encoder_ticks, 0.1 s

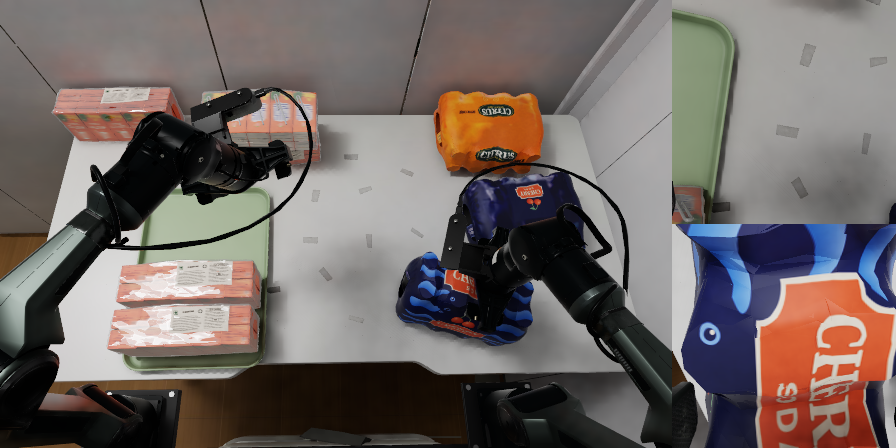R joints 14 73 -44 0 65 -58, 190 -254 159, 1 5 -100, 96 -29 0, 85. L joints -30 92 -82 0 59 -45, 346 108 259, 36 -21 -91, 19 -94 29, 100. Camera 2 -2 862, 40 -3 -92, -1 -100 2
2209,2878,1547,2051,2789,1390,85,1708,3093,1118,2053,2722,1541,100

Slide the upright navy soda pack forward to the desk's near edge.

2095,2835,1581,1982,2822,1235,46,1708,3093,1118,2053,2722,1541,100
